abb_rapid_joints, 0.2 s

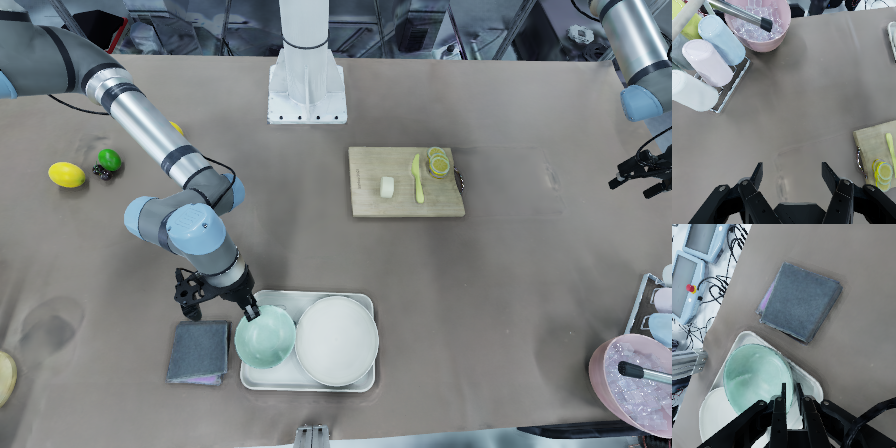R joints 47 -37 53 -55 112 122, 729 -137 61, 27 14 -95, -83 -46 -30, 18. L joints -86 -91 -93 -100 -143 0, 526 736 218, 7 -14 -99, -23 -97 12, 87. Camera 857 2 808, -41 8 -91, 6 100 6
T_ROB_R: MoveAbsJ [47.0,-36.9,52.7,-54.8,111.9,121.6], vmax, fine, tool0;
T_ROB_R: g_MoveTo 18.2;
T_ROB_L: MoveAbsJ [-85.6,-91.3,-92.7,-100.4,-142.9,-0.3], vmax, fine, tool0;
T_ROB_L: g_MoveTo 87.1;

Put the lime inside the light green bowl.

T_ROB_R: MoveAbsJ [48.0,-39.0,59.9,-60.2,112.8,120.8], vmax, fine, tool0;
T_ROB_R: g_MoveTo 17.6;
T_ROB_L: g_MoveTo 87.8;
